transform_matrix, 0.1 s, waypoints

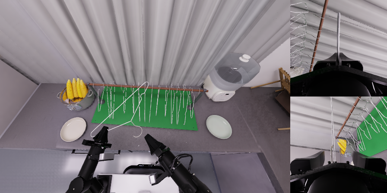R 219 -30 417, 75 62 -21, -1 -31 -95, 60. L 276 191 362, 96 -25 11, -2 34 94, 2. Camera 150 -9 865, 53 0 -85, 0 -100 0
right matrix: 0.657 -0.011 0.754 0.219 -0.719 -0.312 0.621 -0.030 0.228 -0.950 -0.213 0.417; gripper: 0.060
left matrix: 0.278 -0.020 0.960 0.276 0.905 0.340 -0.255 0.191 -0.321 0.940 0.113 0.362; gripper: 0.002

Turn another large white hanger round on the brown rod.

right matrix: 0.661 -0.009 0.750 0.220 -0.715 -0.311 0.626 -0.031 0.228 -0.950 -0.212 0.417
left matrix: 0.245 -0.001 0.970 0.289 0.915 0.330 -0.231 0.187 -0.319 0.944 0.082 0.352; gripper: 0.000
